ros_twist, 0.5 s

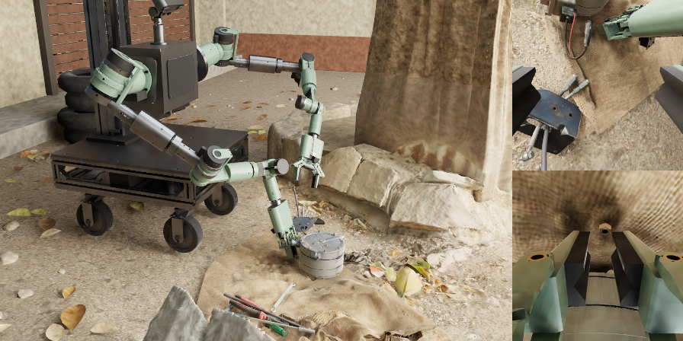R 493 -66 31, 34 -7 -94, 18 98 -1, 15. L 481 139 224, 3 -63 -78, -68 -58 45, 75. Camera 941 -1674 962, -32 88 -34, 94 34 0

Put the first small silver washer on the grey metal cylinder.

right_twist: {linear: {x: 0.004, y: 0.013, z: 0.005}, angular: {x: 0.00, y: 0.00, z: 0.00}}
right_gripper: {position: 0.017}
left_twist: {linear: {x: 0.000, y: 0.000, z: 0.000}, angular: {x: 0.00, y: 0.00, z: 0.00}}
left_gripper: {position: 0.075}
